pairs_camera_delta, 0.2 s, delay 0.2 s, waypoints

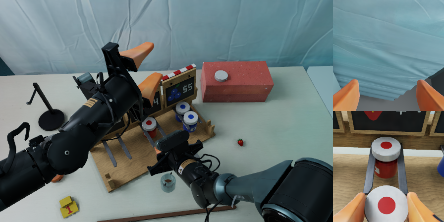R -5 102 728, -43 -31 85, 87 -40 29, 46. L -29 -90 465, 56 -68 48, -22 -68 -70, 63. Camera 746, 0 -60 -80

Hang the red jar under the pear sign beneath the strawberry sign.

R: position x=-6 y=-5 z=+4 rotation rx=-0.2 ry=-0.6 rz=+0.3 grip=-46 | L: position x=+0 y=+0 z=+0 rotation rx=-0.5 ry=-0.2 rz=-0.7 grip=+1
